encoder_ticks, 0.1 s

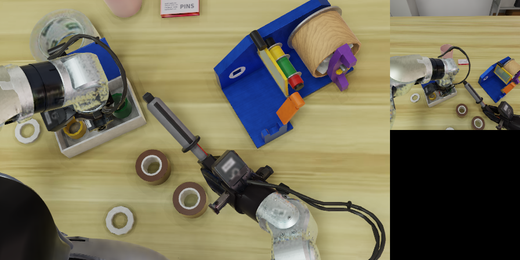R joints 21 -32 8 -22 12 15 40, 202 -98 57, 55 68 -48, -75 66 6, 20. L joints -88 19 -110 29 92 -65 -1, 297 105 31, 13 26 -96, -87 -43 -23, 43. Camera 1 -204 877, 30 15 -94, 6 -99 -14
2284,1680,2141,1801,2188,2220,2501,20,1049,2263,798,2384,3094,1310,2036,43

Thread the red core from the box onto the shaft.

2284,1680,2141,1801,2188,2220,2501,0,1049,2260,798,2386,3092,1310,2037,39
